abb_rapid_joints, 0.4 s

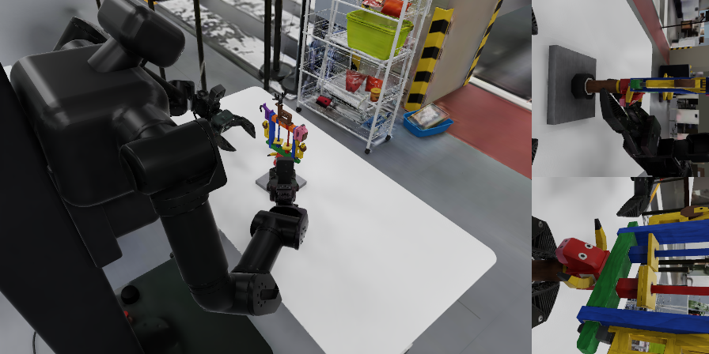R joints -3 -26 33 -97 -16 5 19, 457 17 72, 60 76 -27, 78 -62 0, 22. L joints -49 53 -93 -61 61 -39 -52, 434 170 75, 17 -94 -31, -98 -17 0, 94. Camera -163 -689 924, 45 57 -69, 79 -61 1
T_ROB_R: MoveAbsJ [-3.3,-26.1,33.1,-97.3,-15.8,5.4,18.6], vmax, fine, tool0;
T_ROB_R: g_MoveTo 21.6;
T_ROB_L: MoveAbsJ [-49.0,52.8,-93.3,-61.3,60.9,-39.3,-52.3], vmax, fine, tool0;
T_ROB_L: g_MoveTo 93.6;

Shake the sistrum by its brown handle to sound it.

T_ROB_R: MoveAbsJ [-2.8,-28.3,31.6,-105.3,-17.9,11.2,17.6], vmax, fine, tool0;
T_ROB_R: g_MoveTo 0.0;
